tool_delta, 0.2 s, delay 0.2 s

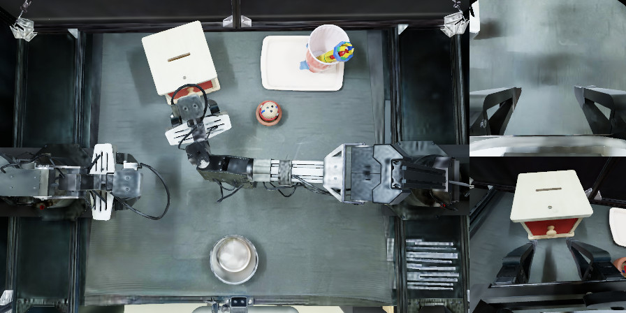R -116 777 194, -24 56 79, 96 2 27, 62. L -235 713 -2, 43 90 0, 0 0 -100, 61. Camera 849, -1 100 8, 100 1 0

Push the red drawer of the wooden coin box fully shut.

R489499475500498498501 L500500500500500500501
